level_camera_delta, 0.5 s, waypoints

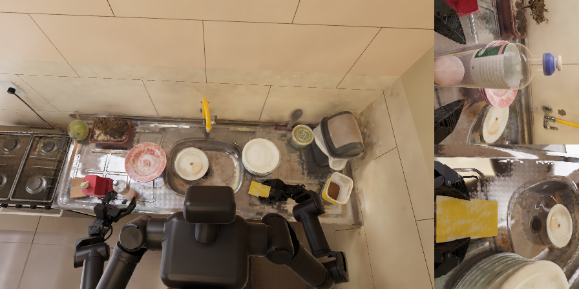R 242 1329 279, -61 76 21, 32 0 95, 65. L -455 1255 262, 31 42 85, 94 -1 -34, 94. Camera 1337, 0 92 38, 100 0 0

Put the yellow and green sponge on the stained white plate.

R497486492500500500459 L495493486500500500501
